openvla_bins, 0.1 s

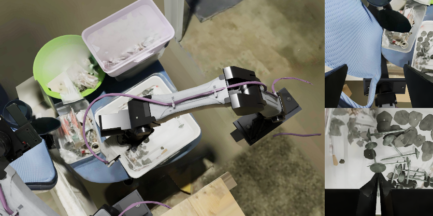R -69 80 955, -17 39 90, -71 -68 17, 2. L -343 87 706, -25 -16 96, 83 -55 13, 87. Camera 1022, 0 -24 -97

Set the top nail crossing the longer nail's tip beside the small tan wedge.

133 128 127 127 130 142 0 128 128 128 128 128 128 255
